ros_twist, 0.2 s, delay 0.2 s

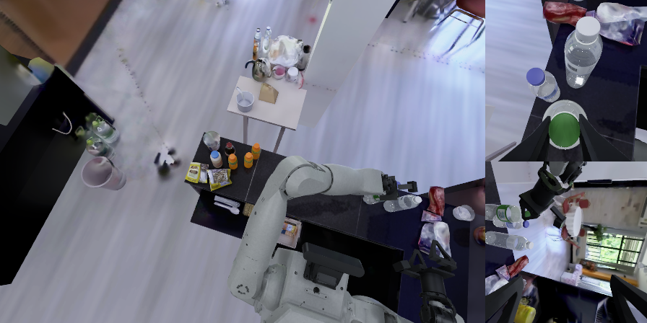R 274 -319 484, 94 0 -35, 35 0 94, 89. L 519 -314 246, 18 -63 -75, -97 -24 -2, 28. Camera 117 264 1340, 29 9 -95, 30 -95 0

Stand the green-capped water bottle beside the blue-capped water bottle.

right_twist: {linear: {x: 0.000, y: 0.000, z: 0.000}, angular: {x: 0.00, y: 0.00, z: 0.00}}
right_gripper: {position: 0.089}
left_twist: {linear: {x: -0.001, y: -0.003, z: -0.030}, angular: {x: 0.00, y: 0.00, z: 0.00}}
left_gripper: {position: 0.000}
